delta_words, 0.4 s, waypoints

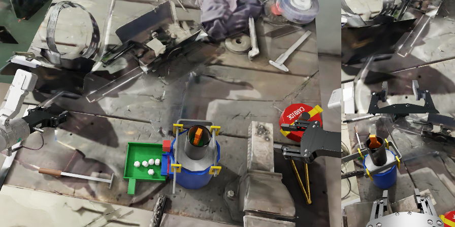R 247 607 258, -73 57 37, 46 0 89, 48. L -327 767 405, 27 68 68, 94 -3 -34, 47. Camera 879, 0 89 46, 100 0 0

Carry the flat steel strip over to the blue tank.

R right 0 tipaway 0 open 1 L left 134 down 50 away 1 tipnear 5 ccw 11 tipleft 3 close 2
